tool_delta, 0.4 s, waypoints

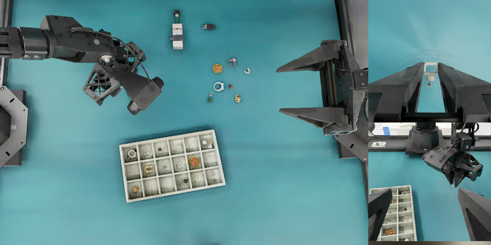R 169 521 161, -100 9 -1, -1 0 100, 64. L -157 756 246, -4 100 -1, -66 -4 -75, 13. Camera 794, 0 98 20, 100 0 0

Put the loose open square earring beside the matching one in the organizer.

R500500500500500500500 L550503477503501524487
